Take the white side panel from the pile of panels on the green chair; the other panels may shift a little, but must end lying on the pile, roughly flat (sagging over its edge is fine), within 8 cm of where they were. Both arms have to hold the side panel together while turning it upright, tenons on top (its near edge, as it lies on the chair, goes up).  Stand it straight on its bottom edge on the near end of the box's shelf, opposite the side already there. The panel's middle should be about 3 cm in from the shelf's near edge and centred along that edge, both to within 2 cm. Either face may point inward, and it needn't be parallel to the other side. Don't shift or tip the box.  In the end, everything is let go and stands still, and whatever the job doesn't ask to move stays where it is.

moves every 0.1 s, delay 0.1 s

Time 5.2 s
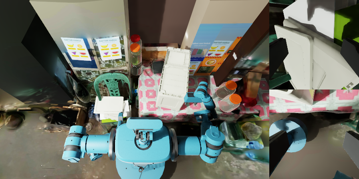C561 R613801380499600498600501499072e645785351 L455913395500570571500571430072e402825299

L479501490500504501500e480499483
L480501487502503500500
L483501485503503500500
L488502480506504500493
L492502476509504500493
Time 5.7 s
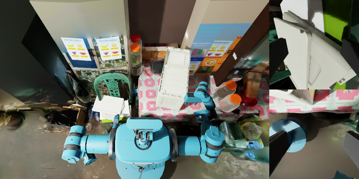C561 R613801380499600498600501499072e645785351 L446913388506567574495574433071e392824291

L492505475511504501488
L493507479512505502490
L494509486513506504485
L494509493514506505488
L497507497510505504490
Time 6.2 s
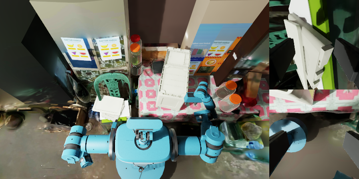C561 R613801380499600498600501499072e645785351 L442916377511549587488587452052e388824288

L499505498506503503494e513502505
L499502499503501502500e509502499
hold
hold
hold
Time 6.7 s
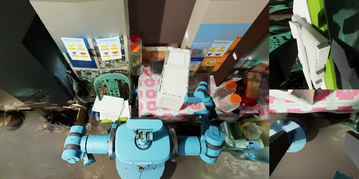C561 R613801380499600498600501499072e645785351 L441918377512542590483590460045e393824291

L501502502
L501504504
L501505507
L502505509
L502504511
L502504511
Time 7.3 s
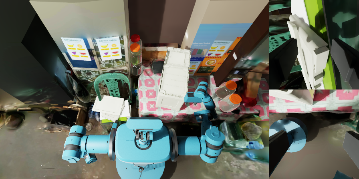C561 R613801380499600498600501499072e645785351 L441920380512542590483590460045e396825295

L502503509
L501502506
L500501503500501499460
L500500501500501499460
L500500501500500500468e502501496
